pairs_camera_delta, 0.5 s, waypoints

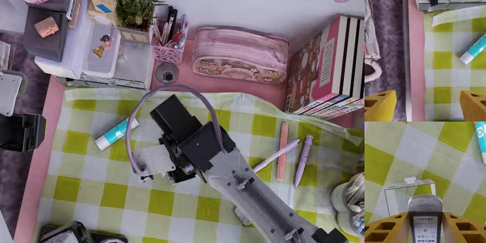R -23 78 853, -29 19 94, -29 -95 11, 29. L -305 4 751, 5 -9 99, 99 14 -4, 60. Camera 955, 0 -22 -97

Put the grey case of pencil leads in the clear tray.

R: position x=+15 y=+5 z=+3 rotation rx=+0.4 ry=-4.0 rz=-4.6 grip=-10 | L: grip=-1
